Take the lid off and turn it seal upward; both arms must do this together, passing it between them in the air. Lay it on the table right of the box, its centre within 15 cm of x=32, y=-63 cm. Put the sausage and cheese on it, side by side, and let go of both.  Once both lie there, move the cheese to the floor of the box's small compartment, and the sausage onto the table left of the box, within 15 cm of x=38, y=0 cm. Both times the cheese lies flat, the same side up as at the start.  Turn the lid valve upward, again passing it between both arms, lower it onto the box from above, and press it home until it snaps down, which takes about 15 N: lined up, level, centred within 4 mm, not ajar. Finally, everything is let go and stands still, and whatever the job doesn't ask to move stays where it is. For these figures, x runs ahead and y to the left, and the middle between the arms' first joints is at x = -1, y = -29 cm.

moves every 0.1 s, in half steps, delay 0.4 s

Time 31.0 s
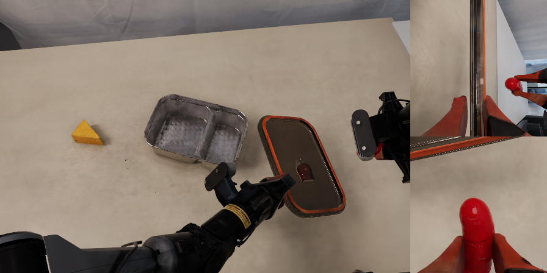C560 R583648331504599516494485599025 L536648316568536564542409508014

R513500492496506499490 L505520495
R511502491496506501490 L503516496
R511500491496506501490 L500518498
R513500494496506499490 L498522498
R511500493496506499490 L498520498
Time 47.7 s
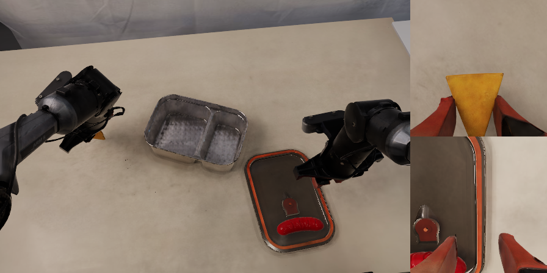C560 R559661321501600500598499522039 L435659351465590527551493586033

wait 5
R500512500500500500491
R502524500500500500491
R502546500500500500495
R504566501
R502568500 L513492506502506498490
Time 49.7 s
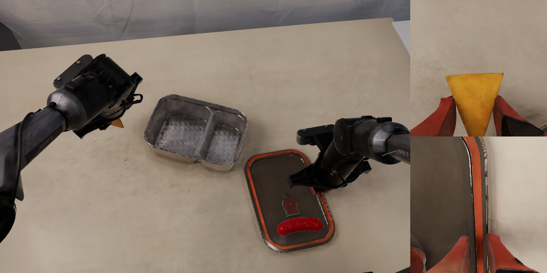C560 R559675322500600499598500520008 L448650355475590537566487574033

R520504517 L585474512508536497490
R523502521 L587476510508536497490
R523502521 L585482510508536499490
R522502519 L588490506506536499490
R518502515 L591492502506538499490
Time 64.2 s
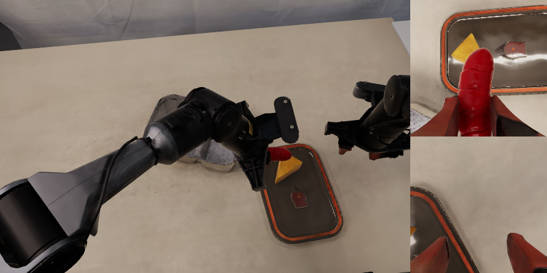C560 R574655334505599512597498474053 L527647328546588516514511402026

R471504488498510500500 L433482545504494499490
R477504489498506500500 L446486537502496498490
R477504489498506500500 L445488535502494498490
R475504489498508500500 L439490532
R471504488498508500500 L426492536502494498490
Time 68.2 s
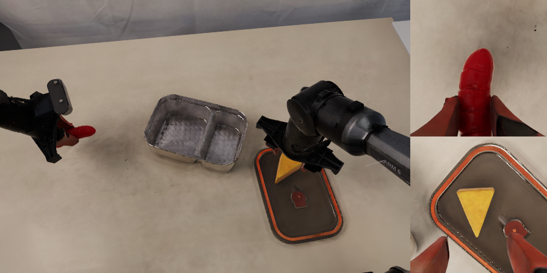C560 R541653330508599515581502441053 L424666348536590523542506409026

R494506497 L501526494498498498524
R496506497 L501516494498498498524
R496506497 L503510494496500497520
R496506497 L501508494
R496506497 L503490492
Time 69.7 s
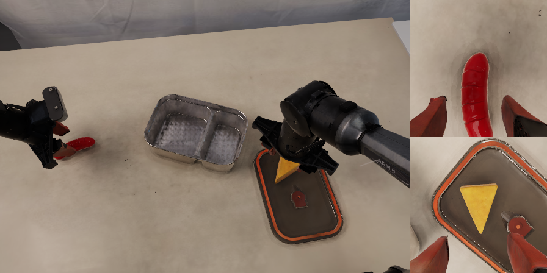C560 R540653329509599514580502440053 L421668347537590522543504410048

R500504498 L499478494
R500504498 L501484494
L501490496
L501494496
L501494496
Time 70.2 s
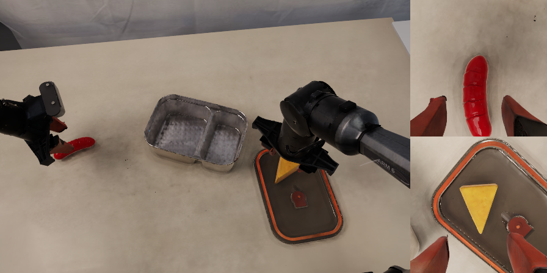C560 R540653329509599514580501440053 L421665347537590522543504410048

L501494496
L501494496
L501494496
L501494496
L501494496
L499496496
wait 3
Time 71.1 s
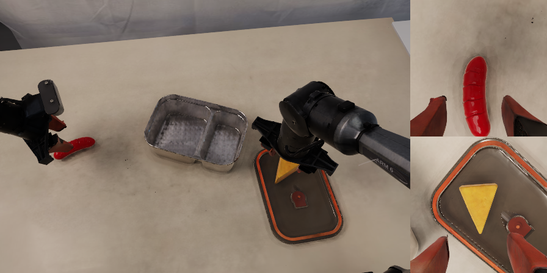C560 R540654329509599514580501440053 L421664346537590521543504410048

hold
R502516500 L506490499501496496500
R504534503 L512480500503492492500
R507560505500496498500 L523458497504484484500
R507576511502494500500 L535442495504476474500
R504566513504496501500 L533450493501478476500
R504556515 L537446493502476472500
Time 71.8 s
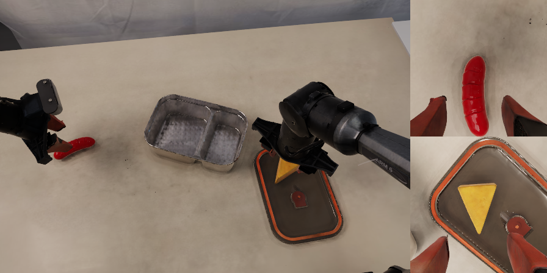C560 R540654329509599513580500440053 L421663346537590521543503410049

R506550515 L542440492502474470500
R504540513 L535448493502478474500
R505528511 L539442493502476472500
R503520510 L541438494502474470500
R503514510 L537450493502476474500
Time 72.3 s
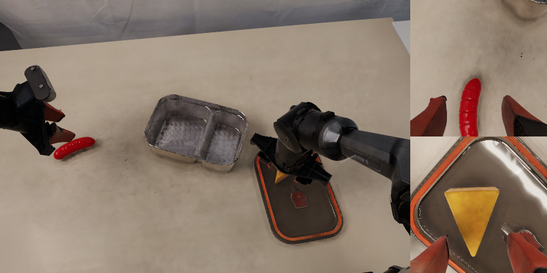C560 R541668329511599512582498443053 L426651346545584531556501417049

R503508508504500503460 L539444495502476472500
R503504506502500502460 L543438496504474470500
R501502504502500500461 L537448497504478474500
R501482504502500500475 L538438499504474472500
R501464504502500502476 L540430500504470468500
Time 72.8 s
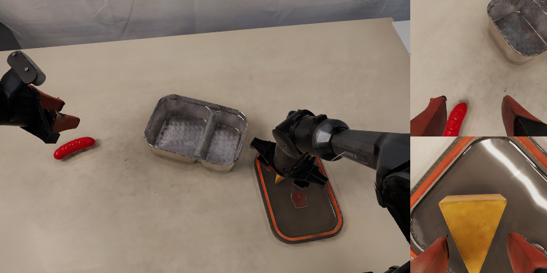C560 R542673330511599513582498443053 L432639346551575541568494427049

R495428507502500502476 L546418500505464464500
R488394512504498503476 L548412501507462461500
R462394527504492503490 L548412501507462461500
R438408536502486502490 L546412500505462460500
R420442539502480502490 L538424501505466466500
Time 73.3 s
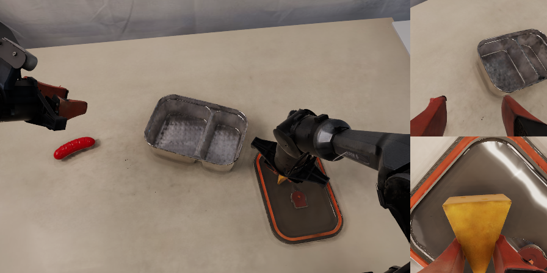C560 R542672330511599513582498443025 L440624344557563553577482439049

R414468537500480502490 L530436502504470470500
R415488533498480502490 L526446504504474474500
R436492523498486502490 L518464502501480480500
R436494521500486502490 L516466502500482482500
R435494519500486502490 L514466504502482484500
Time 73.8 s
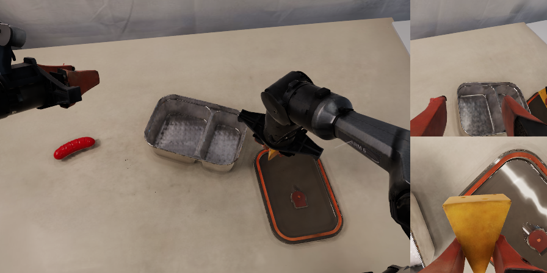C560 R534655336510598516585500447025 L449607344556548568583467455049

R434494521499484504490 L514464504504482486500
R447494517499486504490 L509468505506484489500
R454494512500488502490 L507470505505488491500
R462494509500492502490 L505474507505490493500
R465494507502492502490 L505476507505490495500
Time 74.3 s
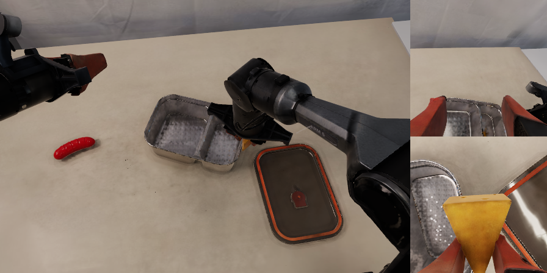C560 R519655342509598516591499458025 L454598344552540576583455467049

R471494506502494502490 L503478506505490495500
R473494504502494502490 L503480505505492495500
R479494505 L501482504505494497500
R479494505500496502490 L501482504505494497500
R479494505 L503482506505494497500
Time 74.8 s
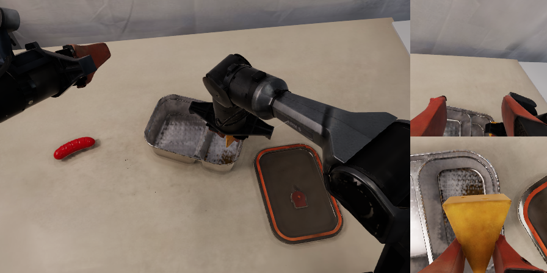C560 R511655344507598516593499464025 L456594344549536579582450472049

R479492505500496502490 L501482506505494497500
R485492504 L501486506504494499500
R490492503 L499490506504496501500
R492492501 L499490506506496501500
R494492501 L497490506506496501500
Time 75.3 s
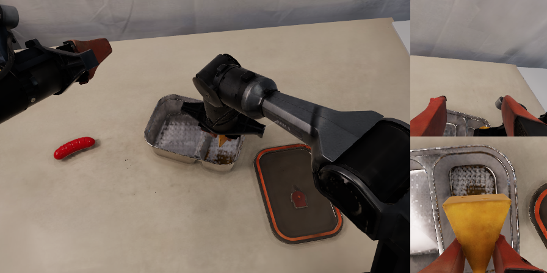C560 R507656345507598516594499466025 L457592344548534581581448474049

R494492501 L497492506506496501500
R494492501 L497492504
R494492501 L499494504
R494492501 L499496504
R494494501 L499496506
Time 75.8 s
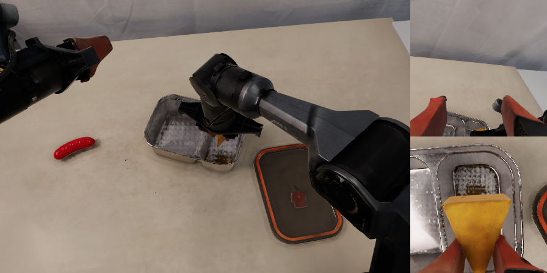C560 R507656345507598516594498466025 L458591344547534581581448475049

R496494501 L497496506
R498496502 L497496506
L497496506
L497496506
L497496506
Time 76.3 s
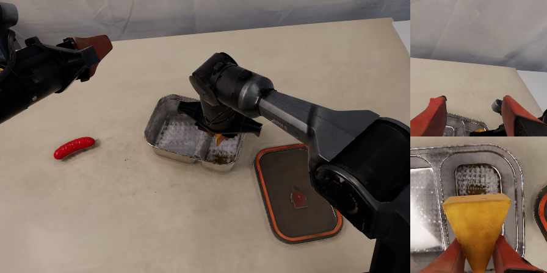C560 R506655345507598516594499467025 L458590344547533582581448475049

L497498504
hold
hold
hold
hold
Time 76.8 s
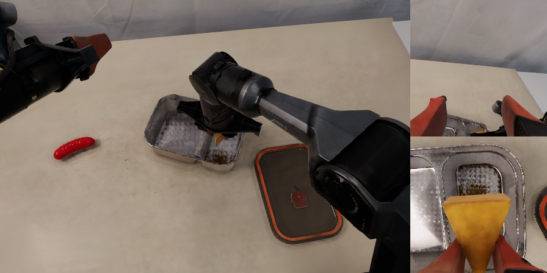C560 R506655345506599516594499467025 L457590344546533582582448475049

R504516499502496500490
R506534497502494500490
R509560495500492500490
R508578499502492502490
R506582503
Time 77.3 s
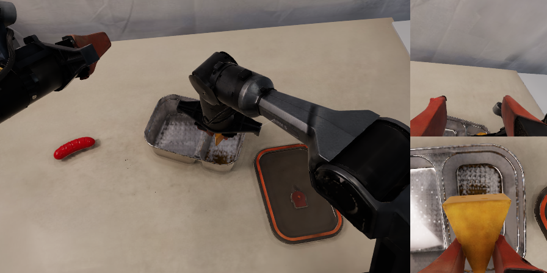C560 R506655345506599516594499467025 L457590344546532583582449475049

R505580505
R503560506
R505544507
R505526505502502498514
R506516503502502498507
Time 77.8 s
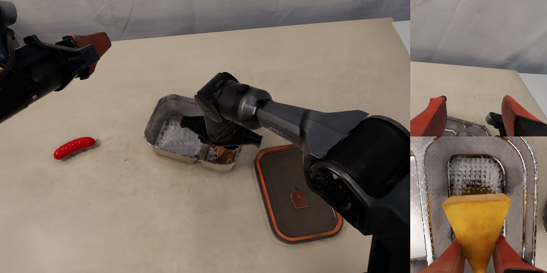C560 R507665343505599515596499471025 L457590344546532583582449475049

R506510503502502498505
R506508503
R504492501
R504474501
R510438499
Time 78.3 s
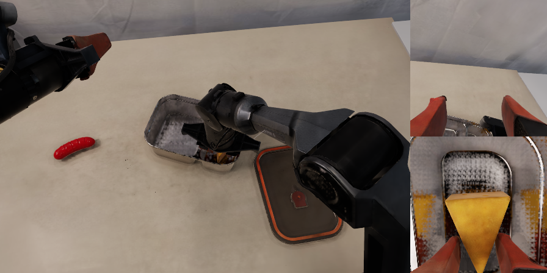C560 R507672344505599516596499472033 L457590344546532583582449475049

R516404502500498500500
R542412502498494500500
R566436503494490497500
R570464502493488495500
R579486495491486495500
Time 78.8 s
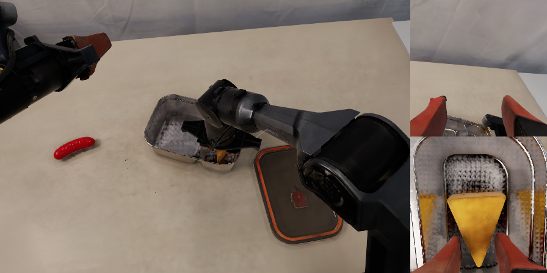C560 R507667344506599516596499472032 L457590344546532583582449475049

R586498488491484495500
R593504487490484497500
R572504490492486497500
R568504487494486499500
R573504480494484499500
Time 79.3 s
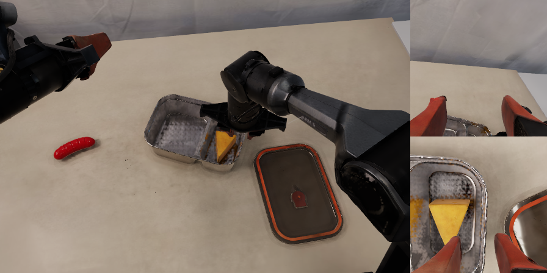C560 R517656346505599515598498478032 L457590344546532583582449475049

R584506475492482499500
R567504483496486499500
R564506479496484501500
R566508473495484503500
R577508466495480503500
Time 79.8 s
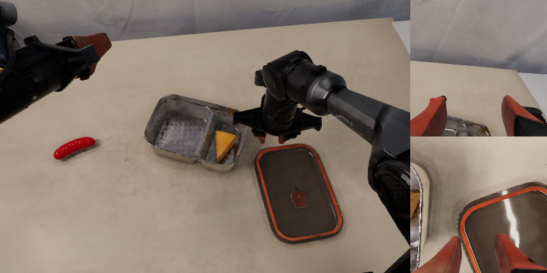C560 R535656342506600507599494490032 L457590344546532583582449475049

R560508474497486504500
R556508471497484504500
R553508469497486504500
R551508467497486504500
R540508473500488502500
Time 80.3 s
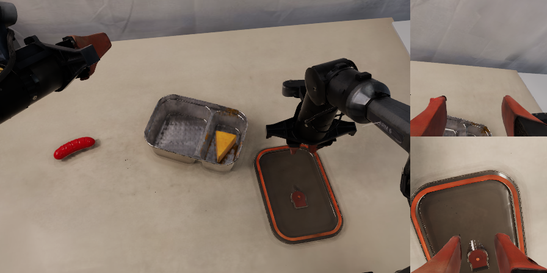C560 R548657337505600503600495501032 L457590344546532583582449475049

R531508478500490502500
R527508482502492502500
R525506483502494502500
R520506487502494502500
R516506488
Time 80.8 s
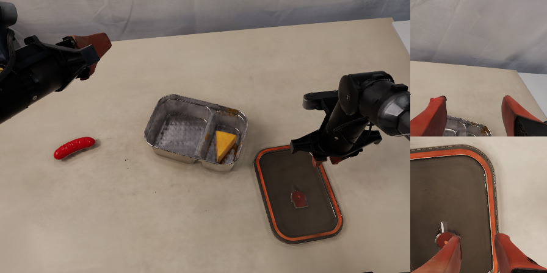C560 R559658330503600499599497512032 L457590344546532583582449475049

R512506489
R512506489502498502500
R514506488502496502500
R512506489
R507506493
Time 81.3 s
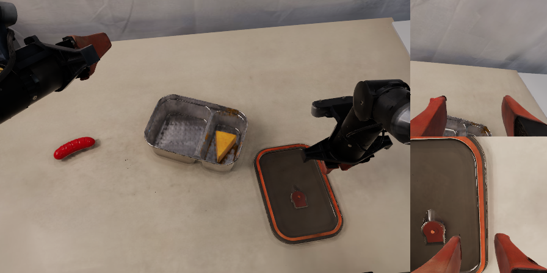C560 R563658327502600499599499517032 L457590344546532583582449475049

R505504497
R502504500
hold
hold
hold
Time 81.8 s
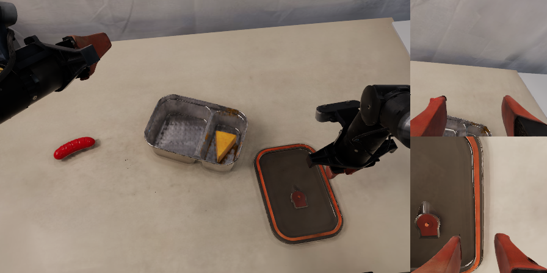C560 R565659325501600498598499519032 L457590344546532583582449475049

hold
hold
hold
hold
hold
hold
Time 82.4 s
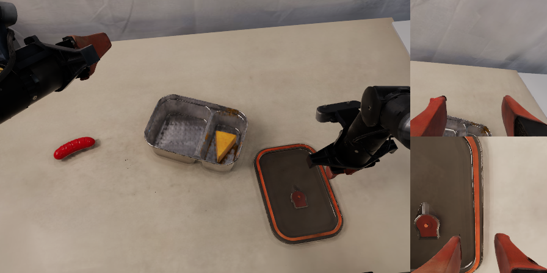C560 R565659325501600499598500519032 L457590344546532583582449475049

R500514500
R500528500
R500556502
R500578502
R500564502
R498556502
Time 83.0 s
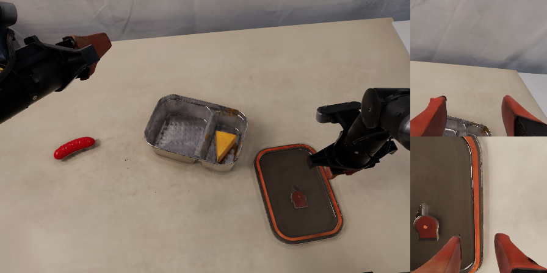C560 R565660325501600500598499519032 L457590344546532583582449475049

R498552502
R498546500
R498536500
R496522499498498500469
R496514497498498500469
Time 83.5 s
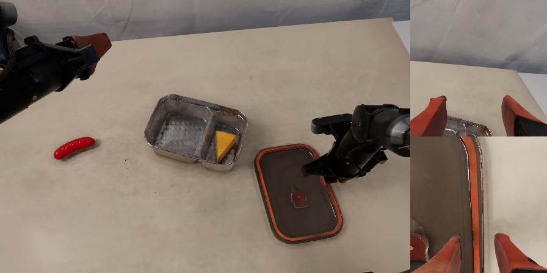C560 R566670325501600500598499518032 L457590344546532583582449475049

R497510495496498499483
R497508495
R497508495
R499508496
R499492496
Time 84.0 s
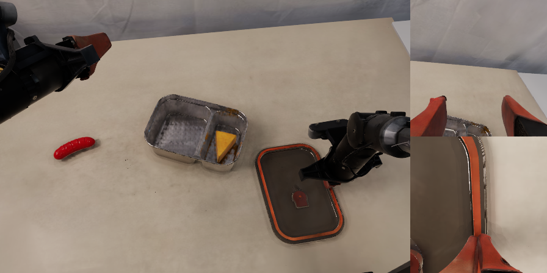C560 R566675326500600501598499518002 L457590344546532583582449475049

R497474495
R489448505499498504499
R484426516505498507499
R481424520509496507499
R470428528512496512499
R461430533516496514499
R456432538518494517499
R452432544522494519499
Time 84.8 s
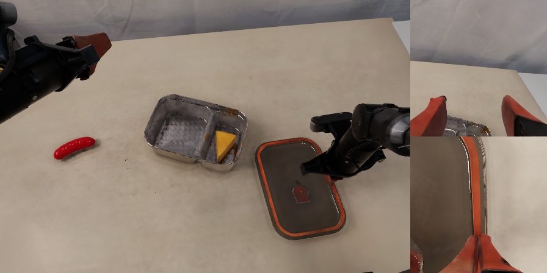C560 R565670326499600502598500518002 L457590344546532583582449475049

R445432545521492521499
R441432546523492523499
R437428544523490525499 L509500495500504500500
R435428544525490526499 L517500492500506500500
R436426542525488526499 L524500487500508500500
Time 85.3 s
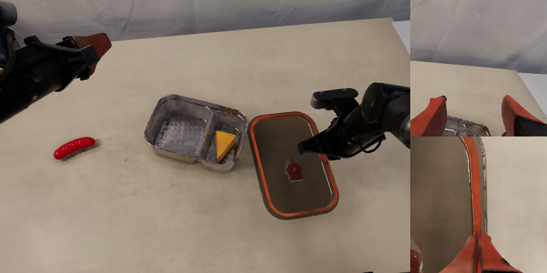C560 R558656334489598515598508520002 L457590344546532583582449475049

R434424539525488526499 L533500482498510500500
R432422539525488526499 L540500477498512500500
R432424537522488527499 L542500475500514500500
R431424535522488527499 L542500474500514502500
R429422533522486529499 L542500474500514502500
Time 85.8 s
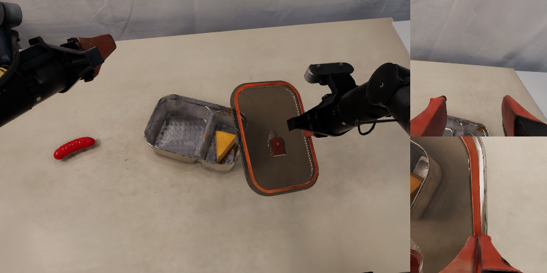C560 R548644342472592529594520527002 L460590343548532582581449473049

R431426531520486529499 L542500474500514500500
R429428533520486531499 L540498475500514500500
R427432532518486533499 L540498475500514502500
R431442531514486530499 L536498477500512502500
R436450527510488528499 L531498480500512500500
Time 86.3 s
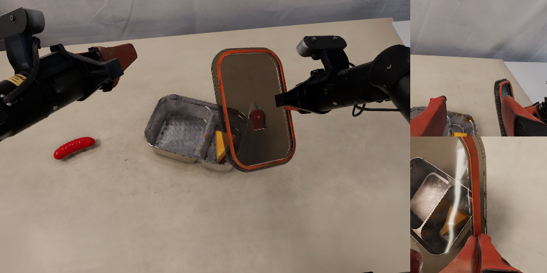C560 R536631350455580540588532536002 L468590339555532577578448466049

R442460524509488525499 L525498483500510500500
R449466521507490523499 L520496487502508500500
R457470518505492519499 L518498488500506500500
R464476515504492517499 L516498488500506502500
R468480514504492515499 L513498492
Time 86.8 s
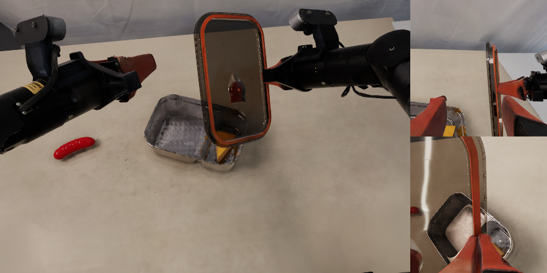C560 R525620356439565545578543545002 L475590335560532573576448460049

R468482512504492515499 L511498491500504502500
R468484510502494512499 L509496493
R471482508502494512499 L509494495502504500500
R473484508503494510499 L509494495
R474486511503494510499 L511494493502506500500
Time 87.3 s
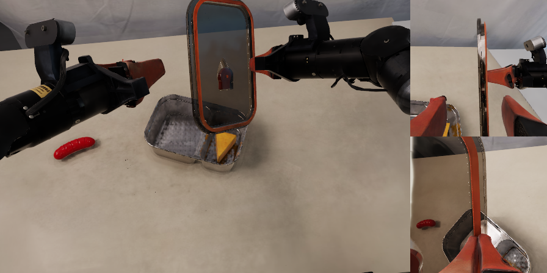C560 R520617360431557546573549549002 L478590333563533571574448458049

R479488507501494508499 L509494495
R481488503501494506499 L506494497
R484488500501494506499 L505496497
R486488498501494504499 L505496497
R486488498499494504499 L504496499
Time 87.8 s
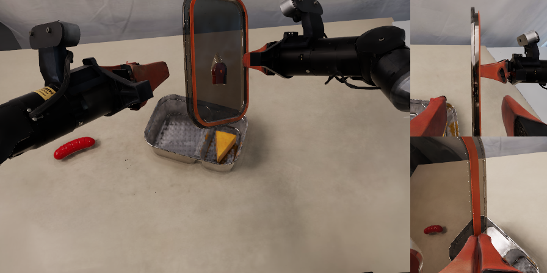C560 R517617362428552545569552550002 L480590332564532570574448457049

R484488498499494504499 L504496499
R484490498499494504499 L505496497
R484490496499496504499 L505496497
R486490496499496504499 L504498499
R486492496499496504499 L504496499
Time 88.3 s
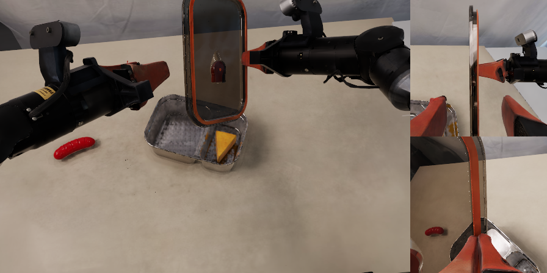C560 R516616363427552546569552550002 L480590332564532570574448456049

R486490498 L504496499
R486490498 L504496499
R486490496 L504496499
R486490496 L504496499
R486490498 L502498498
R488492498
R486492496
R488490498
R486490496 L512506512
R486490496 L525514526
R486492498 L538524544
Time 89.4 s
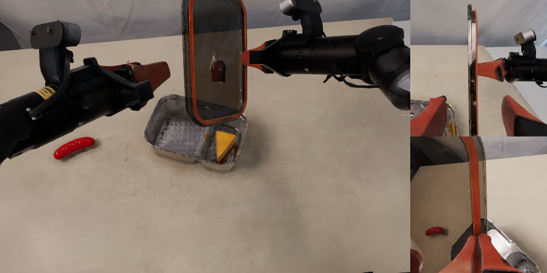C560 R516616363427551545569552550002 L480590332564532569573448456049

R488490498 L548532559500496500500
R488490498 L543528556
R486492498 L539524554
R486490496 L539520552
R486490496 L532512543
